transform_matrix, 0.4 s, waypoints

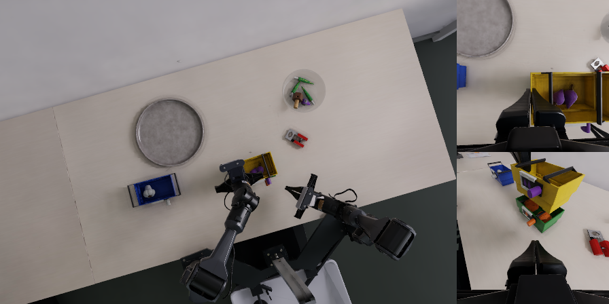R 197 -100 72, 50 62 -61, 78 -63 0, 0. L 303 73 133, 33 2 -95, 4 -100 0, 3. Camera 339 94 1481, 4 -1 -100, -28 -96 0
right matrix: 0.379 0.780 0.498 0.197 0.475 -0.626 0.619 -0.100 0.795 0.002 -0.607 0.072; gripper: 0.000
left matrix: 0.944 0.037 0.326 0.303 0.034 -0.999 0.016 0.073 0.327 -0.004 -0.945 0.133; gripper: 0.003

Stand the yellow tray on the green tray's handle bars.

right matrix: 0.379 0.780 0.498 0.197 0.475 -0.626 0.618 -0.100 0.794 0.003 -0.608 0.072
left matrix: 0.945 0.027 0.327 0.300 0.026 -1.000 0.009 0.071 0.327 0.000 -0.945 0.131; gripper: 0.000
